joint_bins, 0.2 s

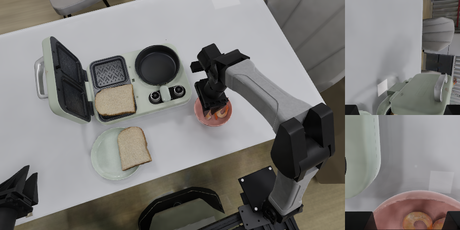R joints 11 119 95 -63 -8 10, 353 -194 43, 2 15 -99, 3 -99 -14, 26. L joints 28 44 32 -18 22 -76, 279 327 198, 88 6 -47, 47 -1 88, 33. Camera 153 -13 744, 31 -8 -95, -27 -96 -1

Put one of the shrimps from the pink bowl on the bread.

128 131 129 127 128 128 91 128 128 128 128 128 128 110
